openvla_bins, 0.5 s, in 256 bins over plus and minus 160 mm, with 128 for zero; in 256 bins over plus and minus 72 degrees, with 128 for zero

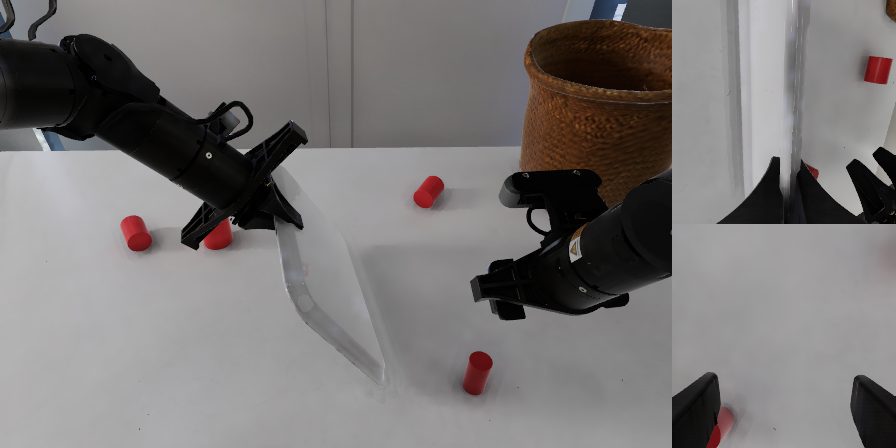R 203 74 471, -3 37 93, 99 -9 6, 70. L -46 -4 487, 66 46 59, 72 -62 -32, 6. Camera 472, -2 -77 -64

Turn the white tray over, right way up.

128 128 128 128 127 128 179 127 107 110 126 110 114 0
